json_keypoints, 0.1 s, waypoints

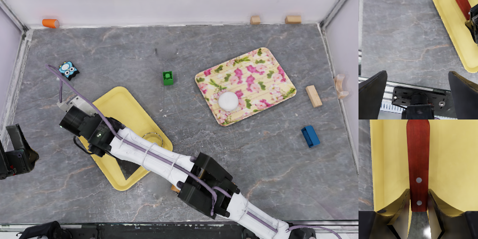R 303 208 45, 42 37 -83, 70 -71 3, 23. L 191 344 242, 56 9 -82, 18 -98 1, 84. Camera 64 -39 817, 35 2 -94, 0 -100 -2
{"right": {"points": [252.6, 162.9, 144.3, 287.7, 223.1, 44.3, 317.6, 192.6, 45.5]}, "left": {"points": [123.8, 332.8, 341.2, 200.4, 292.7, 242.9, 181.6, 395.2, 241.7]}}

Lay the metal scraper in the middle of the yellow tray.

{"right": {"points": [254.1, 166.3, 135.2, 297.3, 221.6, 37.4, 311.4, 207.4, 37.7]}, "left": {"points": [123.7, 332.1, 340.8, 200.5, 292.5, 242.4, 181.5, 395.3, 241.9]}}
